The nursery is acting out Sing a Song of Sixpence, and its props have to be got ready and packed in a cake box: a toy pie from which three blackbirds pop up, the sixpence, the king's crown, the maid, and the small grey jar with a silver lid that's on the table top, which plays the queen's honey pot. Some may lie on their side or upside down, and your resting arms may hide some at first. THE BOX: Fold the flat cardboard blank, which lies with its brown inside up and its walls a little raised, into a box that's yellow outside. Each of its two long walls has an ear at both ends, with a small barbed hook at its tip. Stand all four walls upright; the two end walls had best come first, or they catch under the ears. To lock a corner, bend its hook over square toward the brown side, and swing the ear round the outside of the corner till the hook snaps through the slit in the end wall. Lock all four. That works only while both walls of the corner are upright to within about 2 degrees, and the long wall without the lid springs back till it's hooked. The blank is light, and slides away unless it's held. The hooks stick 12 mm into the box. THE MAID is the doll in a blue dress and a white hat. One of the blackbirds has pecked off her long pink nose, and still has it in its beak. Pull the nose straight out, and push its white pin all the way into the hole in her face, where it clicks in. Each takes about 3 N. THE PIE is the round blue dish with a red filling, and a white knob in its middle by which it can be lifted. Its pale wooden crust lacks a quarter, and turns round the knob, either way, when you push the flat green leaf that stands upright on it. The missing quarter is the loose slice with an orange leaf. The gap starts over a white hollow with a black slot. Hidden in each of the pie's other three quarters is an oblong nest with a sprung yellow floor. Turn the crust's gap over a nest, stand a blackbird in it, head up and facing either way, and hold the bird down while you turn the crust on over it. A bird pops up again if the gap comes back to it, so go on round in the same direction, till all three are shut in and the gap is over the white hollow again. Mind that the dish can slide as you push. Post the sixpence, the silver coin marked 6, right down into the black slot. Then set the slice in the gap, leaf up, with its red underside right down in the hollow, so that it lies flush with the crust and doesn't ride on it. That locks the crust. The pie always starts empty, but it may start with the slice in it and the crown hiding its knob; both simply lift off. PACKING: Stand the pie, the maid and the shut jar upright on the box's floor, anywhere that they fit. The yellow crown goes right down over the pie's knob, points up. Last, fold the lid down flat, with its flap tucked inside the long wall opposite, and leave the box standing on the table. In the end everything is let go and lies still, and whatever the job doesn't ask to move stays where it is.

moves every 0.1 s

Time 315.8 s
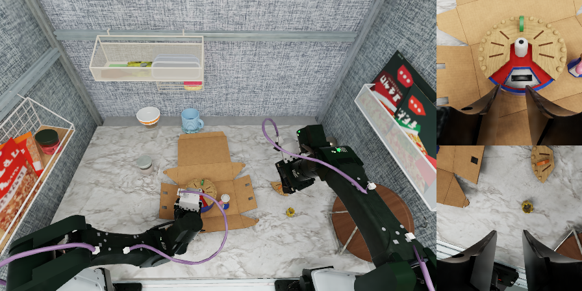C550 R560656338482591538590500543032 L480683336513533593599505484031

L510481502503500493500
L510481502503500493500
L511480502503500493500
L511480502503500493500
L511480502503500493500
L511480503503500493500
L511480503503500493500
L510482503503501493500
L509483502502500494500
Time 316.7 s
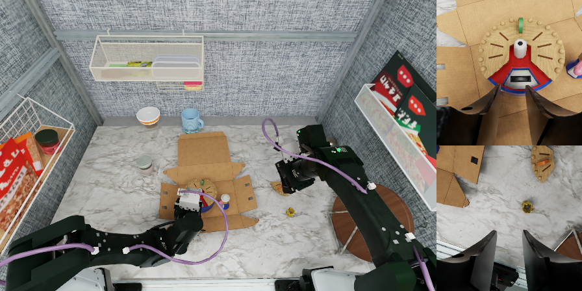C550 R560656338482591538590500543032 L480683336513533593599505484031

L509484502502501494500
L509484502502501494500
L509484502502501494500
L509484502502501494500
L509484502502501494500
L509485502502501494500
L509485502502501494500
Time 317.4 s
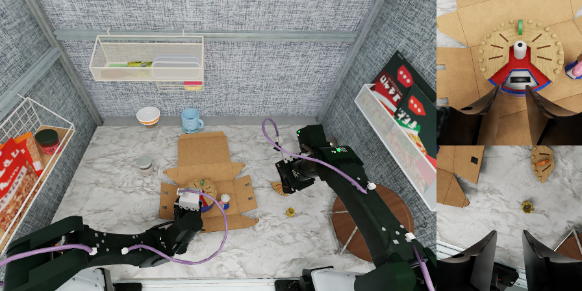C550 R560656338482591538590500543032 L480682336514532594599504484031

L508486502502501495500
L508489502502501496500
L508489502501501496500
L508489502501501496500
L508489502501501496500
L507490501501501496500
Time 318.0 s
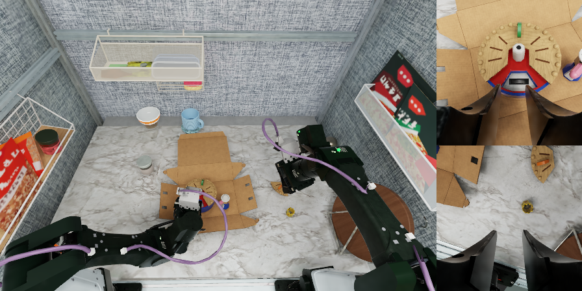C550 R560656338482591538590500543032 L481681337514532594599503484031

L507491501501501496500
L506492501501501496500
L505494501501501497500
L505494501501501497500
R501505505504507500500 L505494501
R502511510508514499500 L505494501
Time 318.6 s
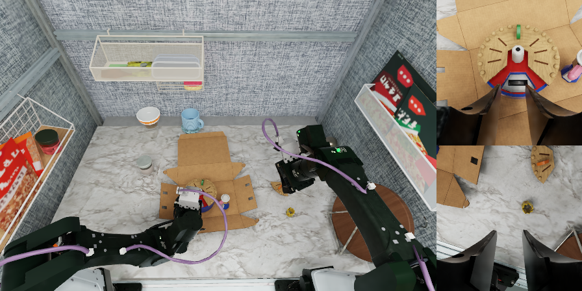C550 R560657338483591538591500541032 L481680337514532594599502484031

R503515514511521498500 L505494501501501497500
R504512519515525498500 L505494501
R503508524518526498500 L505494501
R504507527519527498500 L505495501
R505507527520528498500 L504497500
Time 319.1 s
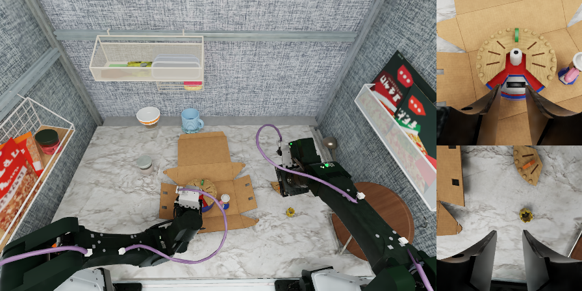C550 R561666341498587549598493516032 L482679337515530594599501484031

R505507528520529498500 L502499500
R506506527520529498500
R506504528521529498500
R507505527521530497500
R507508526520530497500
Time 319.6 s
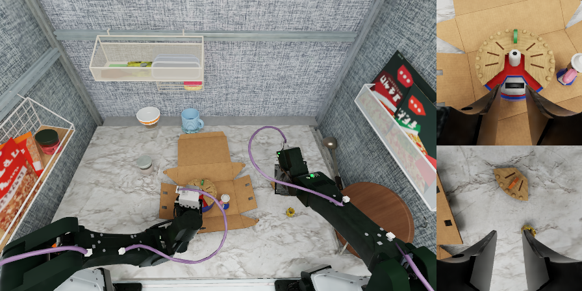C550 R562672347518577561598489485032 L482678337515530594599500484030

R508511525519530497500
R509511524519530497500
R509510524520530497500
R509509523520530497500
R507503517517523497500
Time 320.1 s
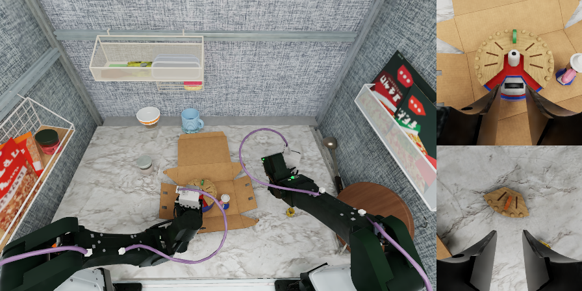C550 R563680354540567563589490455032 L482678337516530594599500483030

R508502515516522497500
R507500513515520497500
R507503512514519497500
R505500510511515497500
R504496510512513497500
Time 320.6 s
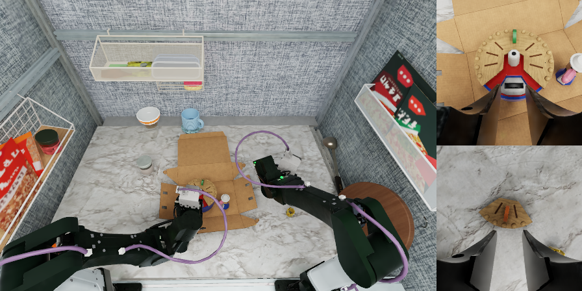C550 R565684356552561560578494438032 L482678337516530594599500483030

R504493511512513497500
R503494513512513497500
R502495513511513497500
R502495512511513496500
R502493509510510496500
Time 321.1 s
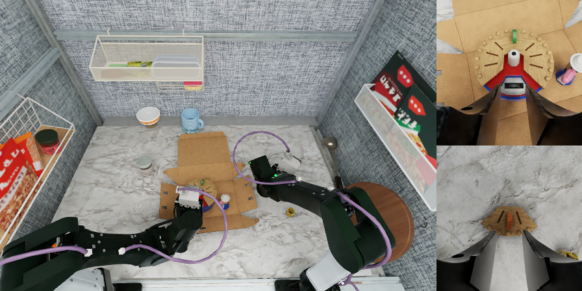C550 R566686359560556557570498428032 L482678337516530594599500483030

R503491506507507496500
R503490503506504496500
R502490503505503496500
R502490503504503496500
R502490503504502496500
